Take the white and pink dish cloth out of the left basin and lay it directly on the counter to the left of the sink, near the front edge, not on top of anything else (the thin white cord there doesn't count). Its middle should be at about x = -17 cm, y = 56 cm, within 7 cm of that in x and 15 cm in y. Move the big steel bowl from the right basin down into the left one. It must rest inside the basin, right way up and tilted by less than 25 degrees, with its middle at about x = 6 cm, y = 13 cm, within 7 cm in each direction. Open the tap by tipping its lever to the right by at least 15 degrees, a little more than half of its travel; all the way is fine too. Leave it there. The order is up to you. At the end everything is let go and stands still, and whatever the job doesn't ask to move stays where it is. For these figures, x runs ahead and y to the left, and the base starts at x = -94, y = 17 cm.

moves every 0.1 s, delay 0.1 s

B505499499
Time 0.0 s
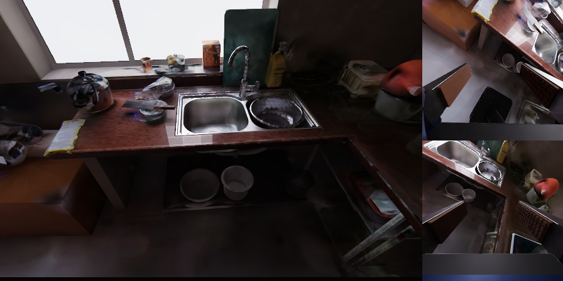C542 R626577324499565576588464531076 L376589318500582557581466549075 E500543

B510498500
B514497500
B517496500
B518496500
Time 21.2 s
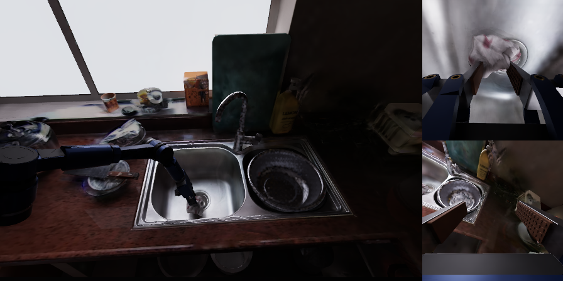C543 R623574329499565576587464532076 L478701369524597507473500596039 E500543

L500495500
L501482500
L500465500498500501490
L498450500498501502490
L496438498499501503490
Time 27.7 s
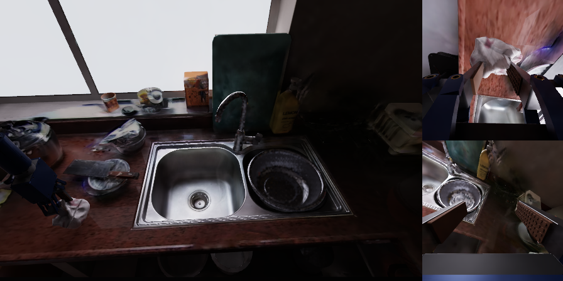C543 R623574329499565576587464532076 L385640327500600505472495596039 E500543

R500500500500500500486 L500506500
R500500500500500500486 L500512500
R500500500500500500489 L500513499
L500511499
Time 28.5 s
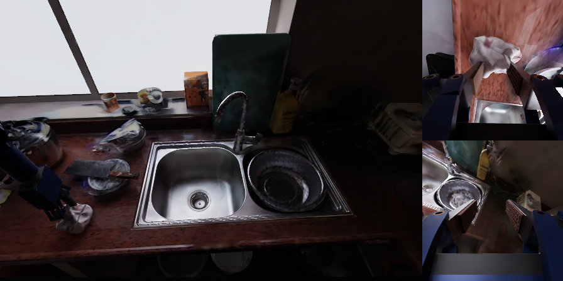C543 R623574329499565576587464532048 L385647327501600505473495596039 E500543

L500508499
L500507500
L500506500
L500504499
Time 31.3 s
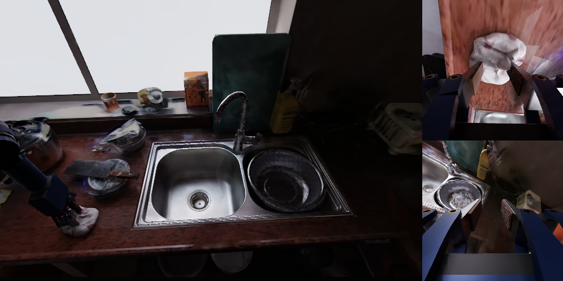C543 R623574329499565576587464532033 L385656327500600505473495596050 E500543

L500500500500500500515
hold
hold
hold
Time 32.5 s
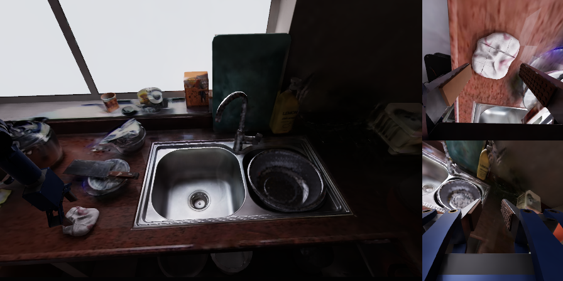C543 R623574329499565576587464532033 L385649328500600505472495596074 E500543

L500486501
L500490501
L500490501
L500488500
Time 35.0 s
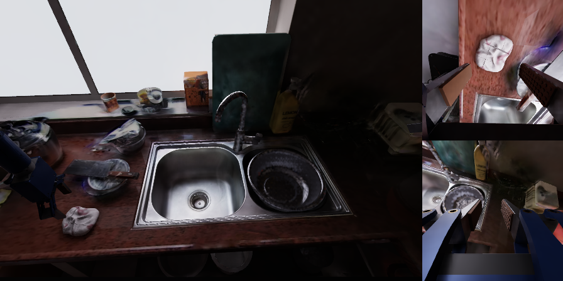C543 R623576347493574567596486526033 L385639328500600505472495596074 E500543

R485525512492503509500
R487522508493503508500
R491517505495503506500
R494511503497502504500
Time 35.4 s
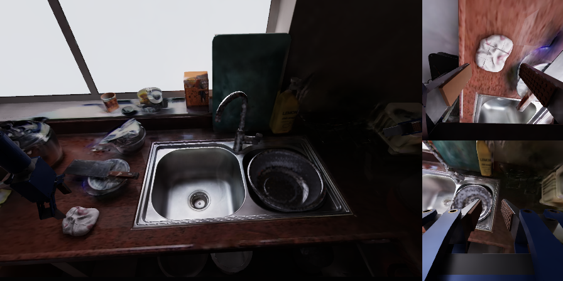C543 R617585352487579560598500522033 L385639328500600505472495596074 E500543

R498505501
hold
hold
hold
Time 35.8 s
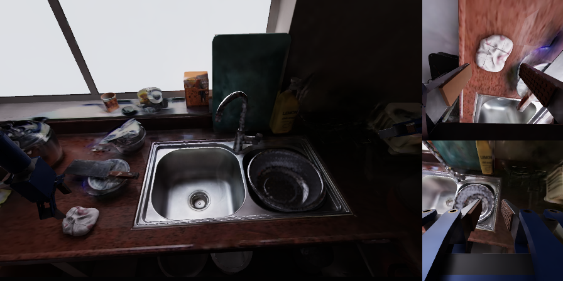C543 R616586352485580558598503521033 L385639328500600505472495596074 E500543

hold
R499502501
R495508503498501503500
R491517506495504506500
R488527507492506509500
R484536507491507512500
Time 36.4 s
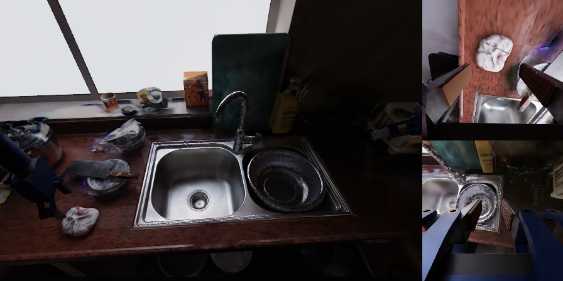C543 R613591355482581555598510516033 L385639328500600505472495596074 E500543

R483545506489510514500
R484553503487514514500
R485560501486516515500
R487565497485517516500
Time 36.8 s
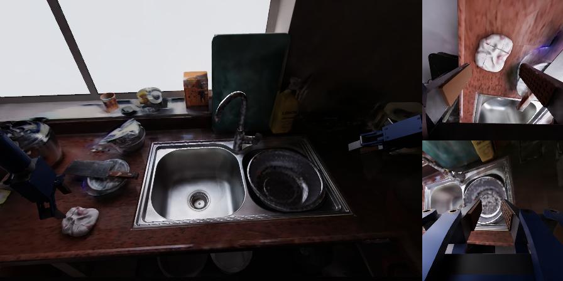C543 R606610358474584547595532495033 L385639328500600505472495596074 E500543

R491570492484520515500
R495570487485521513500
R498567483486520512500
R502561481488520510500
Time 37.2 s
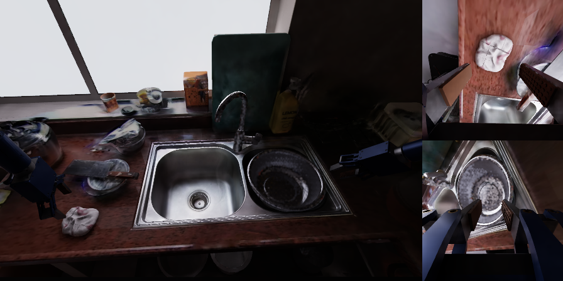C543 R603637356467587538579547460033 L385639328500600505472495596074 E500543

R504552481490517507500
R503540483492512505500
R502524489495508503500
R501510495498503501500
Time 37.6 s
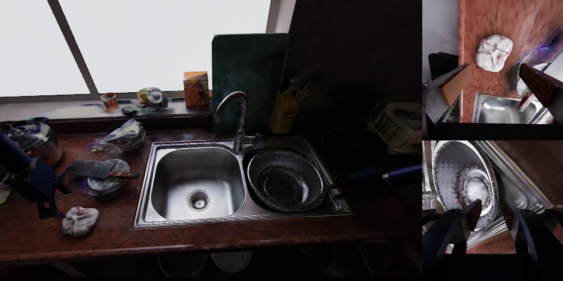C543 R604656349467588534563548438033 L385639328500600505472495596074 E500543

R501502499
hold
hold
hold
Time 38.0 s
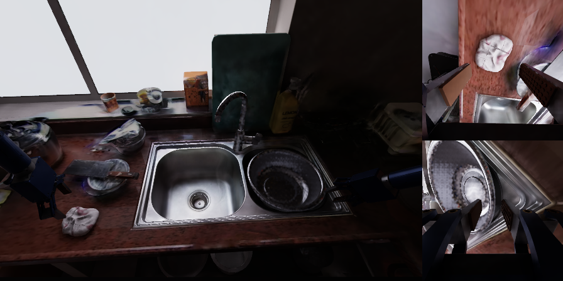C543 R604657349467588534561547437033 L385639328500600505472495596074 E500543

R497505502497500496500
R493509504493500493500
R490508509494499493500
R492505507497499496500
R492506506496499495500
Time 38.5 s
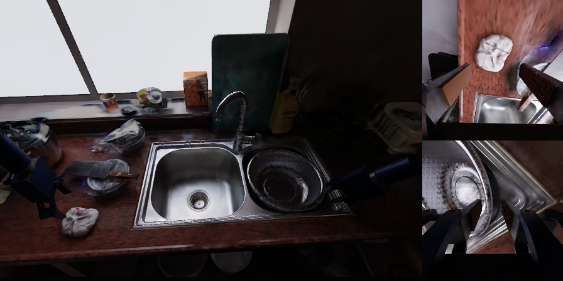C543 R602661349475593526564536432033 L385639328500600505472495596074 E500543

R493509505493500493500
R489508507494499494500
R491506505496500496500
R494506503497500497500
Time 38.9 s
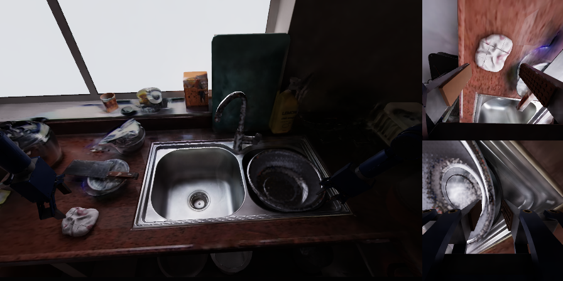C543 R600664351483597518567524430033 L385639328500600505472495596074 E500543

R496508503497499497500
R497506502
R498505501
R499507500
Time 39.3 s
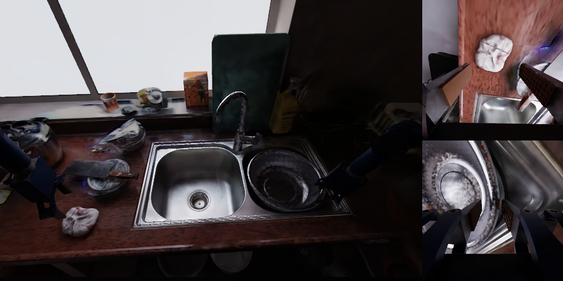C543 R598667352486598514568520430033 L385639328500600505472495596074 E500543

R499505500
R498503501
R497503503
R497502502
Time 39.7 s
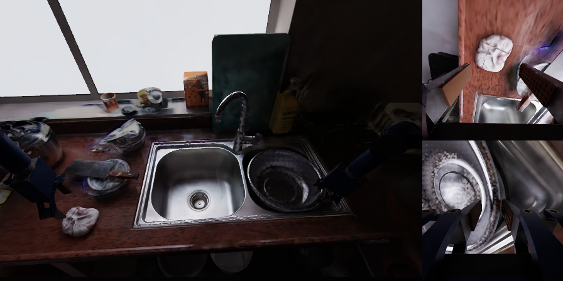C543 R598668353486598514568520429033 L385639328500600505472495596074 E500543

R497502502501500501500
R497501504
R497501503501501501500
R498501502
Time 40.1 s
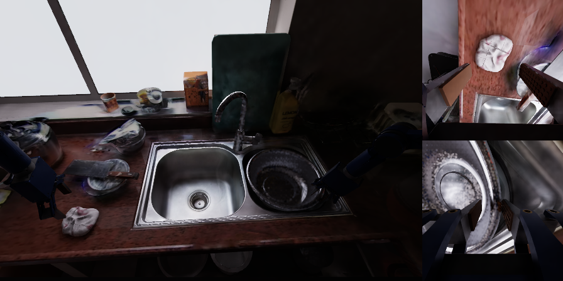C543 R597669354485598516568521429033 L385639328500600505472495596074 E500543

R499502501502500503500
R499503501504500504500
R501504500504500504500
R500504500504500504500
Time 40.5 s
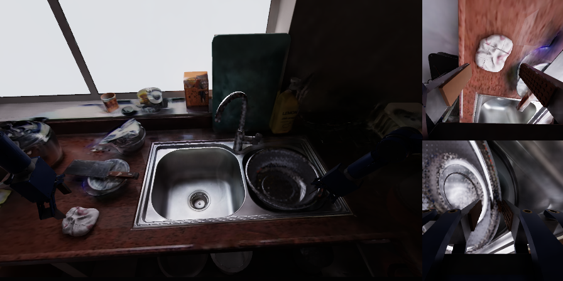C543 R596670355481596520566528431034 L385639328500600505472495596074 E500543

R501504500503501503500
R500503499503500502500
R500502500502500502500
R500502500502500502500
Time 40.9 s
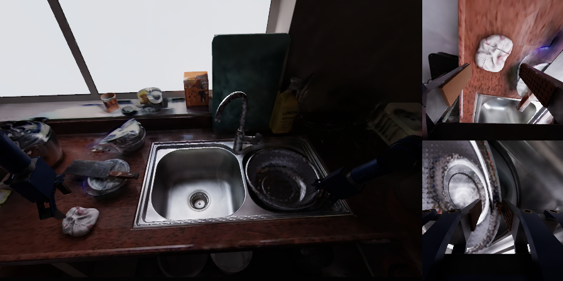C543 R595671355477594525565534432034 L385639328500600505472495596074 E500543

R500502500503500503500
R501503500503500503500
R501503500502501503500
R500503500502500502500
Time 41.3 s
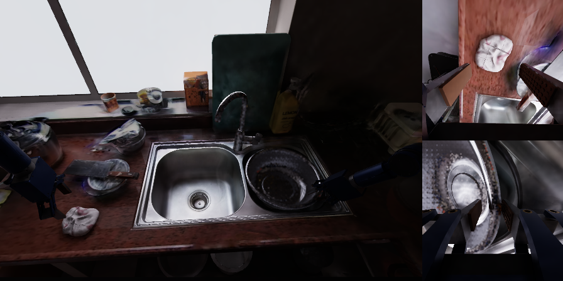C543 R595672356473592529563540434034 L385639328500600505472495596074 E500543

R500503500502500502500
R499503500503500503500
R500503500503501503500
R501503499502501502500
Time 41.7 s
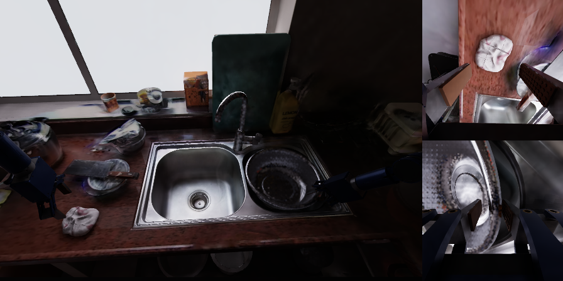C543 R595673357469589533562545436034 L385639328500600505472495596074 E500543

R500502499501500501466
R500501499500500500466
R500500500499500500478
R500500500500500500482
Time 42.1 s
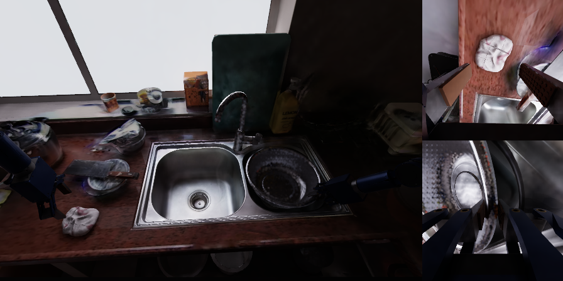C543 R595673356468589534562547436018 L385639328500600505472495596074 E500543

R500500500500501500483
R500500500500500500483
hold
hold
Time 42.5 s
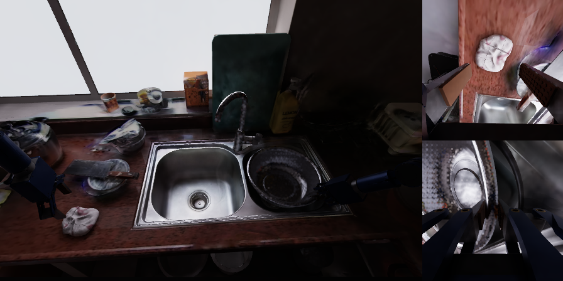C543 R595673356468589534561546436018 L385639328500600505472495596074 E500543

hold
hold
R500494499
R499488497
R499486497
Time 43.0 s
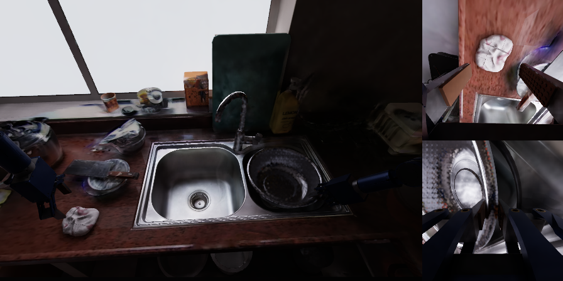C543 R595672355468589533561546436018 L385639328500600505472495596074 E500543

R500490498
R500490498
R500488497
R500486498
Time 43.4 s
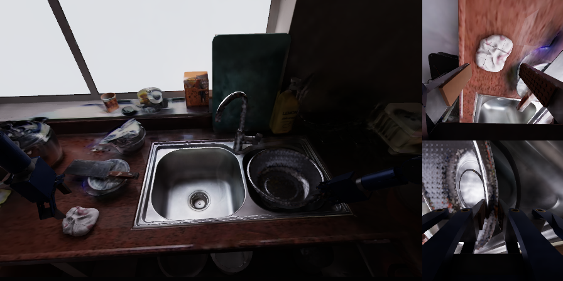C543 R595667354468589533561546436017 L385639328500600505472495596074 E500543

R500490499
R500490498500499501490
R500488497
R501486497
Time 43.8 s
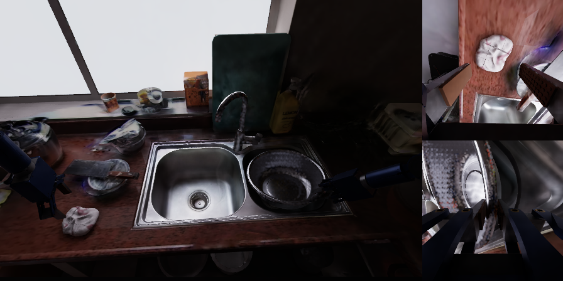C543 R594662353467589533561546436017 L385639328500600505472495596074 E500543

R501490498
R501490498501498500490
R501488497501496500490
R501486496500497501490
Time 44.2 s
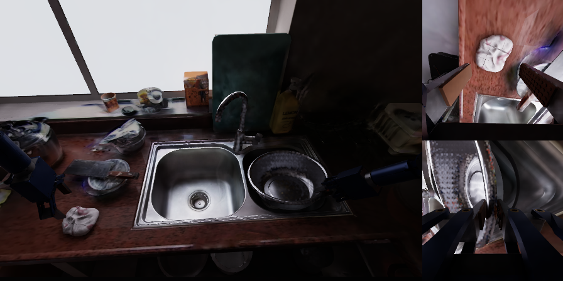C543 R595658351466588533563547438016 L385639328500600505472495596074 E500543

R501490498
R502490498501498500490
R501488496501497500490
R502487496500497501490
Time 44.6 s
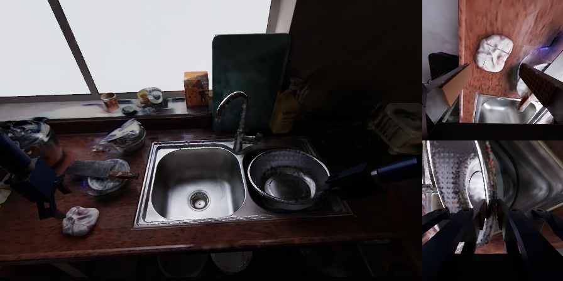C543 R595653350464588532565548440016 L385639328500600505472495596074 E500543

R501490498
R502490498501498500490
R502488497501497500490
R502487496500497501490
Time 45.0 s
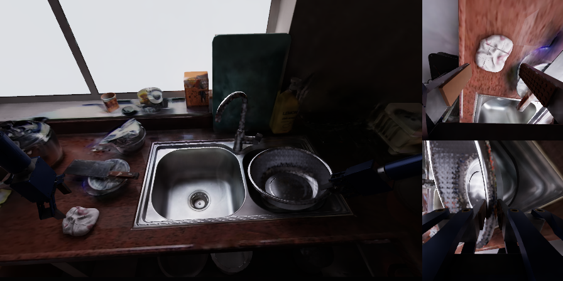C543 R595648348462588531567548444016 L385639328500600505472495596074 E500543

R501490498
R501490498501498500490
R501488497501497500490
R502486496501497501490
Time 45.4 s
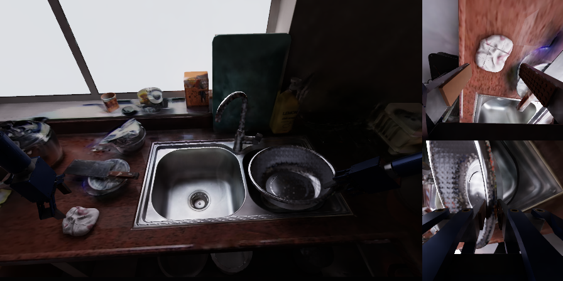C543 R596643347460587529569549447016 L385639328500600505472495596074 E500543

R502490498
R502497499
R500500500
hold
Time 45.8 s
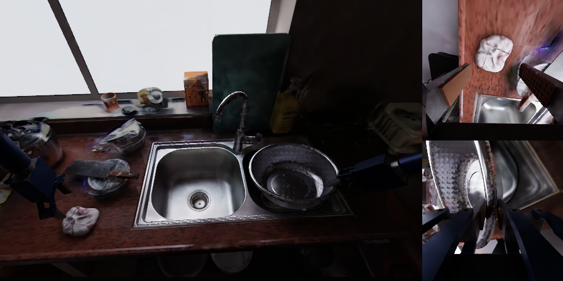C543 R596640346459586529569550449016 L385639328500600505472495596074 E500543

hold
R494499499
R488498497
R486497497501498501490
R486497497
R489499497501500501490
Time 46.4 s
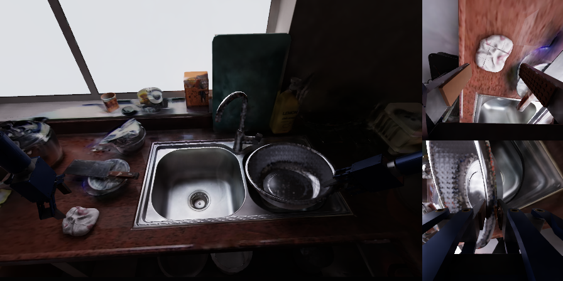C543 R592639345458586529570551449016 L385639328500600505472495596074 E500543

R489498497
R488498497501499501490
R486498497
R485498497501499502490
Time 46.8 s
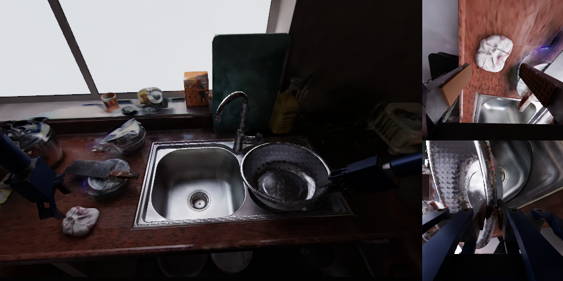C543 R587639344457585530569552450016 L385639328500600505472495596074 E500543

R486498497
R487499496501500501490
R486499497501499501490
R485498498501499502490
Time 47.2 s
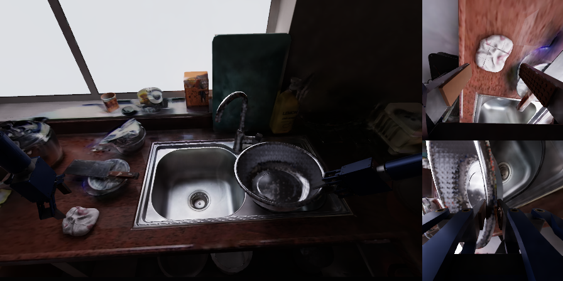C543 R581638342455584531569555452016 L385639328500600505472495596074 E500543

R485498498
R486499497501499501490
R486498498
R486499499
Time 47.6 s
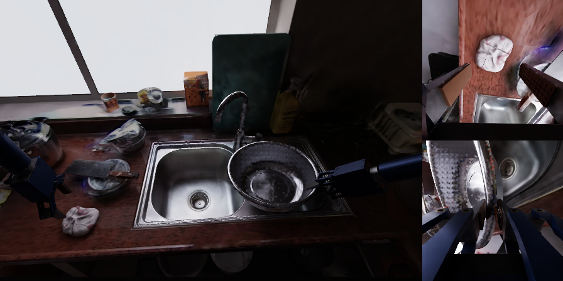C543 R575637341453583532568556453016 L385639328500600505472495596074 E500543

R485499500501499501490
R484498499
R485499498
R485499499
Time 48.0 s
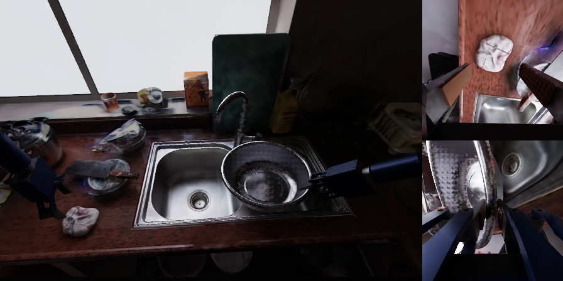C543 R569637341453582532567557453016 L385639328500600505472495596074 E500543

R485500500
R485500501
R484499501
R484499500
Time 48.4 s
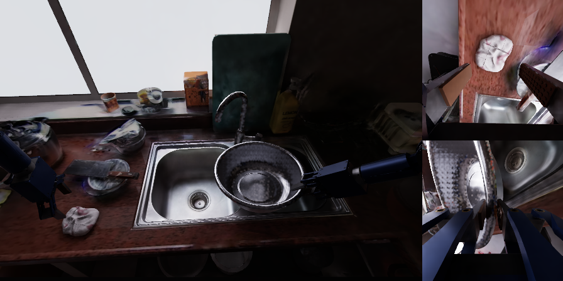C543 R563637341453582532567557453016 L385639328500600505472495596074 E500543

R485500501
R485500501
R484500501
R484500501
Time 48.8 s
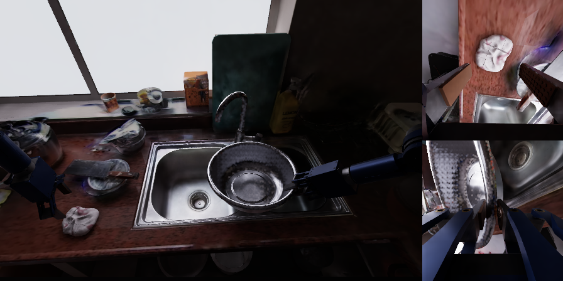C543 R557637341453582532567557453016 L385639328500600505472495596074 E500543

R485500501
R485500501
R485501501
R485501501
